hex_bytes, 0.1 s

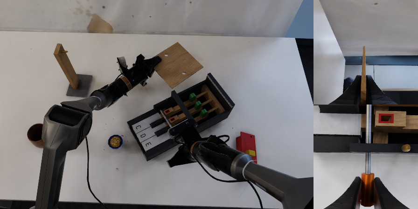R 91 798 250, -18 93 32, 87 0 48, 14. L -1 752 568, 76 -1 65, -1 -100 -1, 4. Camera 875, 0 89 46, 100 0 0

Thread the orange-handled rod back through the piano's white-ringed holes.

81F7FC8087F97F4803E1C800800800800800800FFF
